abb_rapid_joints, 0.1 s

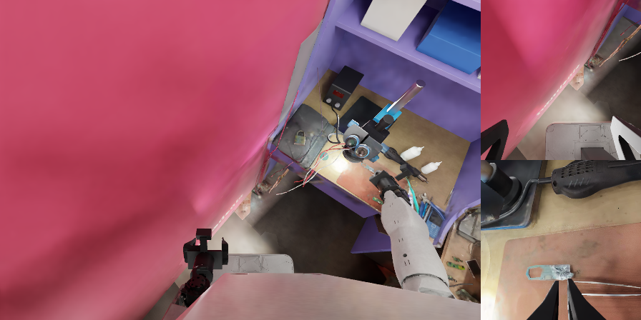R joints 4 -17 -11 56 -47 -9 2, 500 -526 42, 74 -20 -64, -54 -74 -39, 8. L joints -49 9 -12 -113 9 22 -16, 214 162 161, 65 0 -76, 0 -100 0, 89. Torso joints -30. Base. Camera 162 60 992, 38 0 -92, 1 -100 0
T_ROB_R: MoveAbsJ [4.2,-16.9,-11.1,55.9,-47.3,-8.6,2.0], vmax, fine, tool0;
T_ROB_R: g_MoveTo 7.6;
T_ROB_L: MoveAbsJ [-49.4,8.9,-12.3,-113.4,9.0,21.5,-15.6], vmax, fine, tool0;
T_ROB_L: g_MoveTo 89.0;
Set_torso [-30.0];
Set_base [0.0,0.0,0.0];

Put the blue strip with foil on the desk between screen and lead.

T_ROB_R: MoveAbsJ [2.1,-18.0,-9.7,53.0,-47.0,-9.4,5.0], vmax, fine, tool0;
T_ROB_R: g_MoveTo 7.4;
